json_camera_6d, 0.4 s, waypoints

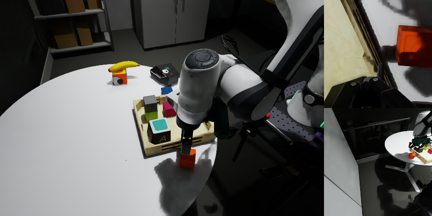R 80 125 683, 0 72 70, -13 69 -71, 72. Camera 653, 0 -72 -70
{"arm": {"position": [0.080, 0.125, 0.683], "rotation": [0.992, 0.088, -0.090, -0.125, 0.690, -0.713], "gripper": 0.072}}

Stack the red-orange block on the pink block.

{"arm": {"position": [0.092, 0.144, 0.681], "rotation": [0.986, 0.121, -0.116, -0.168, 0.687, -0.707], "gripper": 0.072}}
